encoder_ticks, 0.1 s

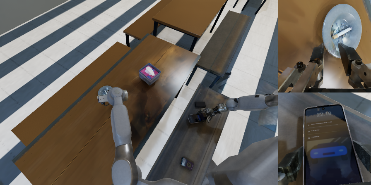R joints -15 30 -80 64 49 30 -27, 364 -296 38, 25 67 -70, 94 -35 0, 81. L joints -11 -52 37 -60 -147 -7 -61, 764 351 372, 57 8 -82, 81 -25 53, 25. Camera 232 401 1225, 46 -26 -85, -49 -87 0
1872,2390,1140,2776,2607,2388,1741,81,1923,1460,2472,1362,370,1973,1355,25

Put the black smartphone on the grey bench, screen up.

1867,2397,1140,2766,2610,2393,1743,39,1934,1452,2456,1427,385,2076,1400,25
